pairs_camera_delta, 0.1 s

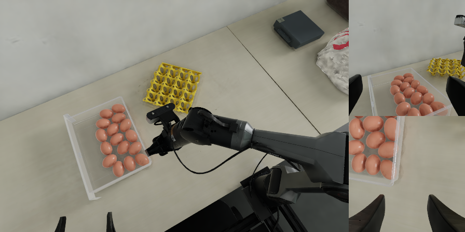R -29 85 586, -34 30 89, 81 -38 44, 49. L -210 249 449, -8 -91 40, 99 -3 12, 99. Camera 755, -1 -39 -92

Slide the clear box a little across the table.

R: position x=-57 y=+3 z=+20 rotation rx=+6.2 ry=+13.7 rz=+0.0 grip=-1
